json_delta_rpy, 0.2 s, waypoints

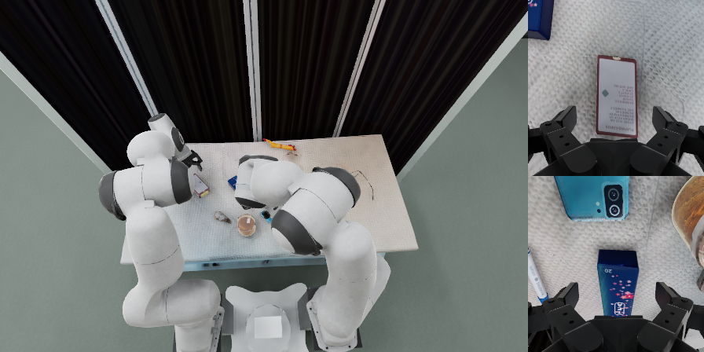R 440 27 68, 39 30 -87, -61 79 -1, 85. L 569 307 70, -24 -21 -95, -65 76 0, 85. Camera -97 -4 1168, 51 -2 -86, -5 -100 -1

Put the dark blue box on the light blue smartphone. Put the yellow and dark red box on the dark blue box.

{"right": {"rotation": {"roll": 0.1, "pitch": 0.0, "yaw": 0.0}}, "left": {"position": {"x": -1.2, "y": -0.1, "z": -2.7}, "rotation": {"roll": 0.2, "pitch": 0.0, "yaw": 0.0}}}
